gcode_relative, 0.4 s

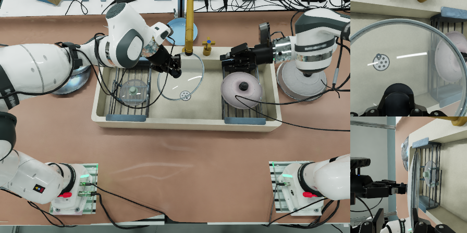R 427 -150 338, 4 94 -34, -1 -34 -94, 42. L 421 41 269, -3 -48 -88, -6 -88 48, 32. Camera -38 30 1035, 32 1 -95, 0 -100 -2

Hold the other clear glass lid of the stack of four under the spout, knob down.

T1 G91 G1 X0.0 Y0.0 Z0.5 A-0.1 B-0.1 C0.1 S41.7
T2 G91 G1 X-0.3 Y-0.7 Z-0.2 A-0.1 B0.0 C0.2 S0.0
